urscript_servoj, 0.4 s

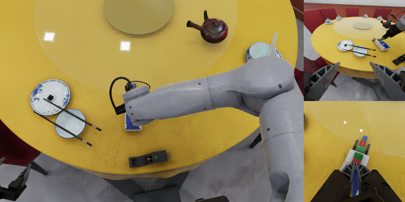R joints -15 -72 -21 -92 133 7 -59, 426 29 57, 40 7 -91, 19 -98 1, 0. L joints -13 52 34 -121 -45 13 -38, 250 389 189, 73 -32 -60, -40 -92 1, 81. Camera 104 19 856, 37 -7 -93, -19 -98 0
servoj([-0.2665, -1.2564, -0.3677, -1.6065, 2.3133, 0.1266, -1.0342]) # right
rq_move(255) # right
servoj([-0.2213, 0.9079, 0.5972, -2.1112, -0.7828, 0.2253, -0.6641]) # left
rq_move(4) # left

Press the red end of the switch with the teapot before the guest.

servoj([-0.1607, -1.1326, -0.3161, -1.8732, 2.3831, 0.1042, -1.1630]) # right
rq_move(132) # right
rq_move(1) # left
